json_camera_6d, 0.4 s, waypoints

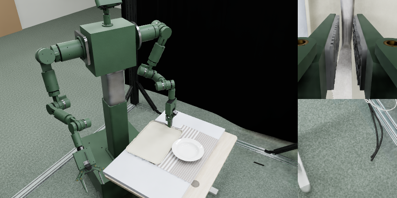R -279 469 1373, 38 92 -9, -85 31 -42, 85. L 152 186 1896, 0 83 56, -51 49 -71, 11. Base. Camera 1282, 0 -83 -56
{"right": {"position": [-0.279, 0.469, 1.373], "rotation": [0.358, -0.237, -0.903, -0.852, 0.312, -0.420], "gripper": 0.085}, "left": {"position": [0.152, 0.186, 1.896], "rotation": [0.859, 0.287, -0.423, -0.511, 0.486, -0.709], "gripper": 0.011}, "base": [0.000, 0.000, 0.000]}

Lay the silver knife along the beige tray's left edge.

{"right": {"position": [-0.279, 0.469, 1.373], "rotation": [0.358, -0.237, -0.903, -0.852, 0.312, -0.420], "gripper": 0.085}, "left": {"position": [0.141, 0.207, 1.917], "rotation": [0.859, 0.289, -0.423, -0.512, 0.484, -0.709], "gripper": 0.000}, "base": [0.000, 0.000, 0.000]}
